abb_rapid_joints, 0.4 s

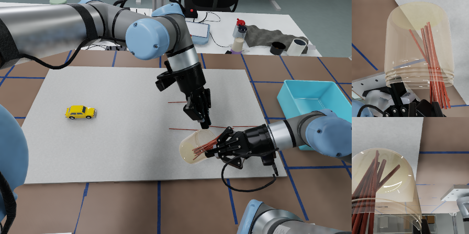R joints 60 -110 144 -82 -41 39, 289 -151 169, -1 87 -50, -100 -1 1, 4. L joints -118 -112 -87 -90 55 -84, 359 -138 226, -49 -38 -79, 81 -54 -25, 18. Camera 4 2 711, 61 -9 -79, -5 -100 7
T_ROB_R: MoveAbsJ [60.4,-109.8,143.9,-81.6,-40.8,38.8], vmax, fine, tool0;
T_ROB_R: g_MoveTo 4.1;
T_ROB_L: MoveAbsJ [-117.9,-111.6,-86.6,-90.0,54.7,-83.9], vmax, fine, tool0;
T_ROB_L: g_MoveTo 17.8;

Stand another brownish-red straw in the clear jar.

T_ROB_R: g_MoveTo 0.0;
T_ROB_L: MoveAbsJ [-118.5,-110.0,-87.5,-86.6,57.5,-89.8], vmax, fine, tool0;
T_ROB_L: g_MoveTo 18.2;
